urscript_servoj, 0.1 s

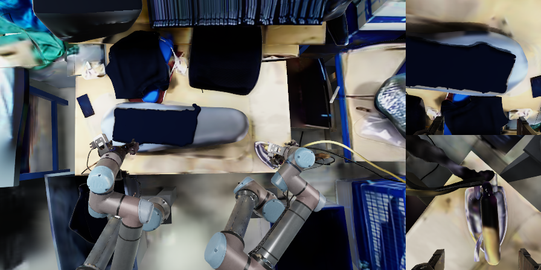R joints 47 -126 134 -101 -84 -80, 292 -360 194, 11 4 -99, -61 79 -4, 87. L joints 71 -126 111 -101 -81 -15, 375 359 417, 47 1 -88, 2 100 1, 88. Camera 297 28 1543, 7 -1 -100, -6 -100 0
servoj([0.8169, -2.2061, 2.3437, -1.7597, -1.4739, -1.4037]) # right
rq_move(1) # right
servoj([1.2412, -2.1925, 1.9426, -1.7708, -1.4158, -0.2662]) # left
rq_move(0) # left

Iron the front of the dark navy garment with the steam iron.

servoj([0.8268, -2.2104, 2.4285, -1.7853, -1.5289, -1.5424]) # right
